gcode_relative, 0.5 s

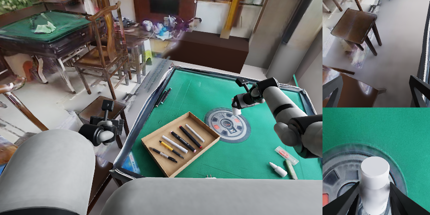R 654 -315 92, 48 17 -86, 30 -95 -3, 37. L 517 312 102, 74 15 -66, 1 -98 -20, 89. Base. Camera 59 57 677, 70 2 -72, 2 -100 -1

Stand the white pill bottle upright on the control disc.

T1 G91 G1 X-15.2 Y26.9 Z8.9 A0.0 B-1.3 C2.5 S0.0
